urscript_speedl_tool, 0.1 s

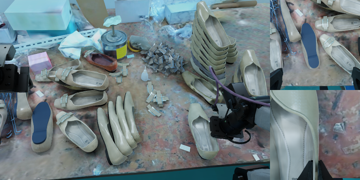R 293 648 329, -12 98 18, 99 13 -5, 6. L -347 410 359, -6 88 47, 100 2 8, 90. Camera 728, 0 77 64, 100 0 0

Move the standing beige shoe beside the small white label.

speedl(in_tool([-0.008, 0.026, 0.037, 0.00, 0.00, 0.00]), a=5) # right
rq_move(255) # right
speedl(in_tool([0.000, 0.000, 0.000, 0.00, 0.00, 0.00]), a=5) # left
rq_move(0) # left
